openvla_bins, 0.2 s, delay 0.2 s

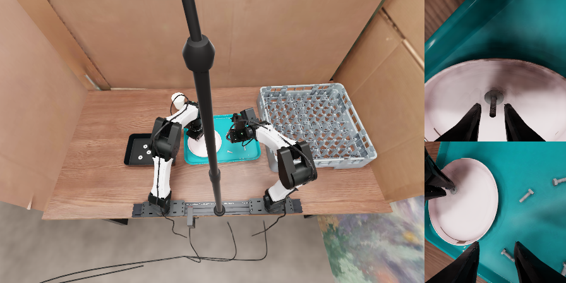R 94 -22 1025, -48 14 87, 86 -14 50, 33. L -77 -18 1099, 3 52 85, 54 -72 43, 22. Camera 989, -2 -49 -87

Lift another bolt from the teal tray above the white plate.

129 121 133 110 142 146 96 122 122 109 126 128 128 91
